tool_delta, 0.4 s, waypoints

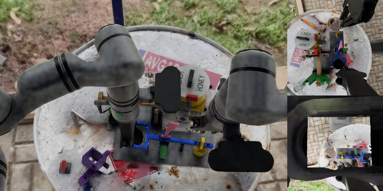R 140 689 323, 1 97 25, -100 0 5, 17. L -33 748 325, 1 100 0, -12 0 -99, 3. Camera 846, 0 86 51, 100 0 0

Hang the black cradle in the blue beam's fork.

R500500500500500500501 L500502513500500498497
